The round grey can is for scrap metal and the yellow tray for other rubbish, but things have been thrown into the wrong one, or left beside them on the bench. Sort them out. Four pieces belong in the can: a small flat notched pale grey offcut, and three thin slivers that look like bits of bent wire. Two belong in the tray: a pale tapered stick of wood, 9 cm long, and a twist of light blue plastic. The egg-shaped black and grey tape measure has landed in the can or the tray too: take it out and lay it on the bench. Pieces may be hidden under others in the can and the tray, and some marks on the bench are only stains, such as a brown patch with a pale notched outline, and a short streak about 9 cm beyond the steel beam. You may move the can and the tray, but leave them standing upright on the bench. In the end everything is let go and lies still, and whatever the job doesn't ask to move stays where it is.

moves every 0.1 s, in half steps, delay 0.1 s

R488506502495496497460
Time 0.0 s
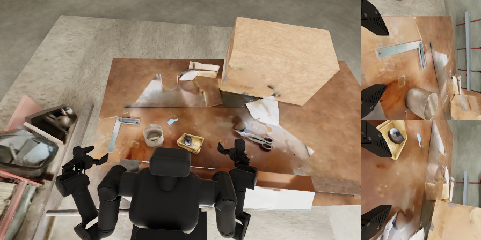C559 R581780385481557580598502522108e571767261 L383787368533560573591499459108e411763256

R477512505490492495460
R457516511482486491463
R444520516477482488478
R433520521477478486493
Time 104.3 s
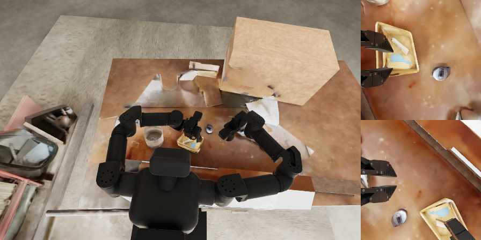C559 R585784390499600499437500578021e622705313 L530790390510599509589495455039e437715373

L499494504
L499498504
L499498504
L499498504
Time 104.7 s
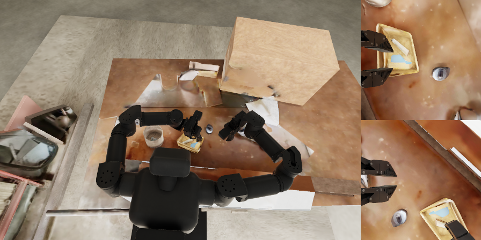C559 R585784390499600499437500578021e622705313 L530789390510599509589495455039e437714373

L499498504
hold
hold
hold
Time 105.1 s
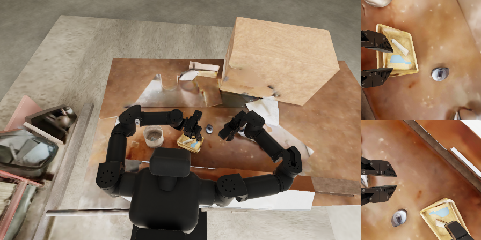C559 R585784390499600499437500578021e622705313 L530789390510599510589495455039e437714373

hold
hold
hold
hold
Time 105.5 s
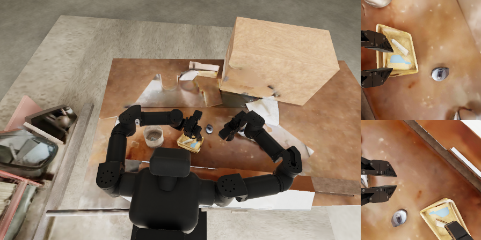C559 R585784390499600499437500578021e622705313 L530789390510599510589495455039e437714373

hold
hold
hold
hold
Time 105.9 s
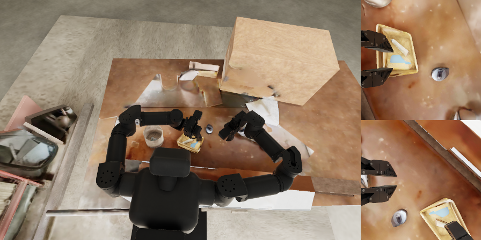C559 R585784390499600499437500578021e622705313 L530789391510599510589495455039e437714373

done
